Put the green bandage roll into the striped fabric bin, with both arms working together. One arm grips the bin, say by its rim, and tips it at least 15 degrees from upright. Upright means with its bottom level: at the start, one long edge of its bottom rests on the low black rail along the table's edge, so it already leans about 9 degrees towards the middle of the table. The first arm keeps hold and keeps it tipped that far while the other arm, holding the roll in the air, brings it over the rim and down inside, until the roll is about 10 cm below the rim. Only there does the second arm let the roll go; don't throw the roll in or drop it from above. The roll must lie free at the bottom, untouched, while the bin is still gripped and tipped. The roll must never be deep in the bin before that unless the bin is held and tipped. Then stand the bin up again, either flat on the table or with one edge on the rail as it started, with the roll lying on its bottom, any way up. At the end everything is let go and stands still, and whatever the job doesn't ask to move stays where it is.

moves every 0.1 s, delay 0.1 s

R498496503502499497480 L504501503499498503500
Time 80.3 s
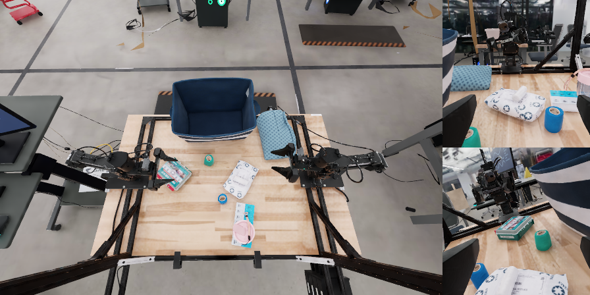C565 R548678316401500517516524596080 L447677305600499499499501400080

R496493506504498494480 L507502505498495506500
R495489507504497492487 L509502506497494507500
R494490507505496491500 L509503507497493507500
R494489508505496491500 L510505508497494507500
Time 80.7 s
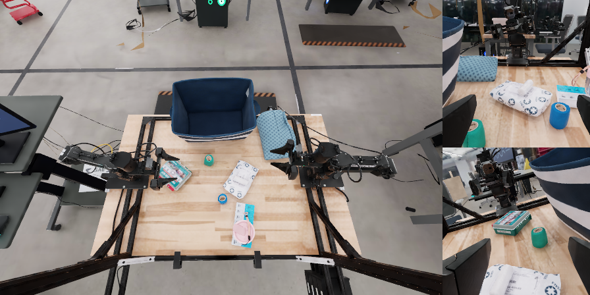C565 R546676318401508515516519597061 L450678307600508505505499400080

R495491506504497493500 L507504505498495505500
R495492506504497493500 L507505505498495506500
R495493508505497492500 L508506505497494507500
R494490508506497491500 L509507507497493508500
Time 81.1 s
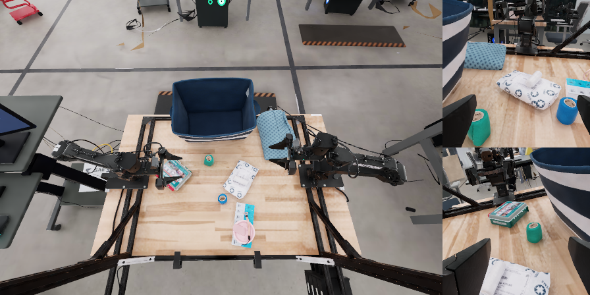C565 R544673321402518511514512598061 L453680309598517512513496401080

R495492506505497492500 L507506506498494506500
R495491508504497492500 L507506505497495506500
R494492509504497492500 L507508505497494507500
R494490508505497491500 L507508506497493508500
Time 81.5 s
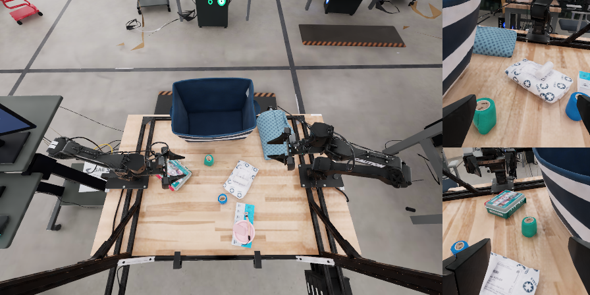C565 R542670324405529508510504599061 L456683311594527519521494402080

R495492507505497492500 L506507506498494507500
R494492508505497492500 L506507505497495506500
R494493509505497492500 L507508505497494507500
R493490509505496492500 L507509506497493507500
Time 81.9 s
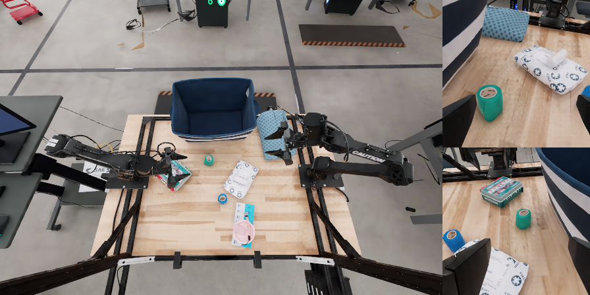C565 R539668328409540507506497600061 L458688314589538525530494405080

R495492508504497492500 L506507505498494506500
R494493508504497492500 L506508504497495507500
R494493508505497492500 L506509505497494508500
R493492510506497491500 L507509506497493508500
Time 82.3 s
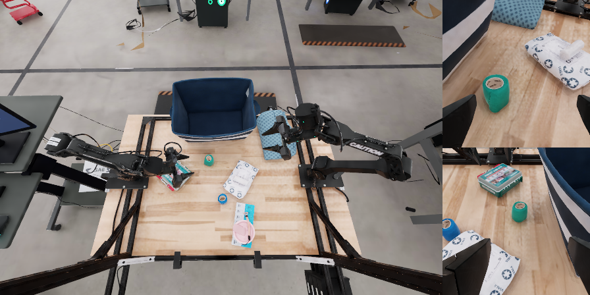C565 R537666331414550505501491600061 L461691316582548531539494408080

R494493508505497492500 L506508504498495506500
R494494509504497492500 L505507504498495506500
R493493510505497492500 L506509504497494507500
R492493510505497491500 L507509505497493507500
